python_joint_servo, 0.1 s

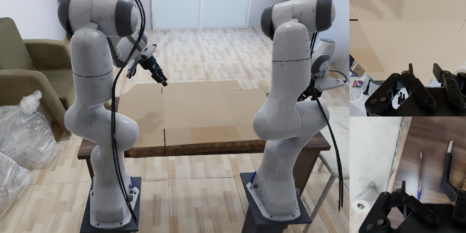R joints 14 23 -48 -129 27 142 -73, 436 -615 97, 0 0 -100, -30 95 0, 76. L joints -28 4 18 -130 -49 129 112, 514 98 212, 1 -57 -82, 100 1 1, 45. Camera -691 105 895, 80 -4 -60, -5 -100 0
right.servo_j([0.241, 0.400, -0.843, -2.255, 0.478, 2.482, -1.275])
right.gripper.move(0.076)
left.servo_j([-0.496, 0.072, 0.310, -2.268, -0.853, 2.253, 1.946])
left.gripper.move(0.045)

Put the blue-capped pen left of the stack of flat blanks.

right.servo_j([0.172, 0.431, -0.780, -2.308, 0.558, 2.565, -1.370])
right.gripper.move(0.038)
